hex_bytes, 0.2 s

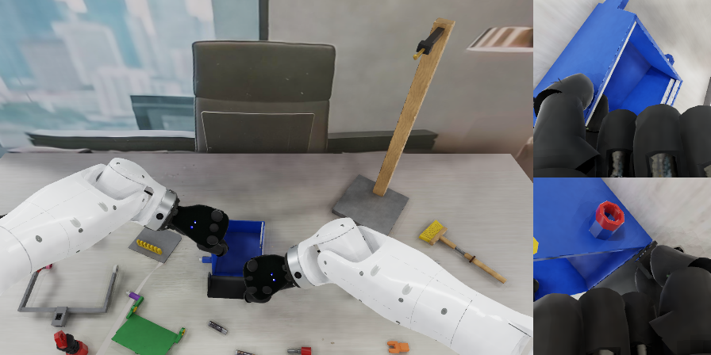R -9 683 317, 1 98 17, 100 0 -7, 1, tips -7 -143 184, -2 -147 182, -19 -117 104, -8 -115 99, 5 -116 88. L -116 639 399, 1 98 18, 100 0 -6, 4, tips -8 150 192, -7 157 185, -13 122 113, 1 121 103, 13 122 90. Camera 695, 0 73 69, 100 0 0

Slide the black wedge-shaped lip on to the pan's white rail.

800800800800800800FFF8008008008008008008008008008008008008008008008118017F17F67F37FDDA6800800800800800800800800800800800800800800800
